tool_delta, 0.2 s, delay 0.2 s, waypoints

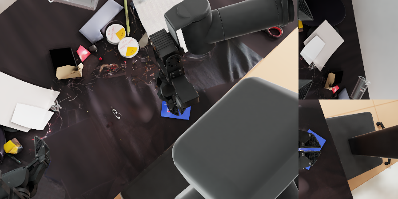R 80 971 140, 20 87 -45, -92 0 -40, 7. L -326 823 40, -28 60 75, 92 -4 38, 108. Camera 1028, 0 98 18, 100 0 0

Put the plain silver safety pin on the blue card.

R495480507510500482493
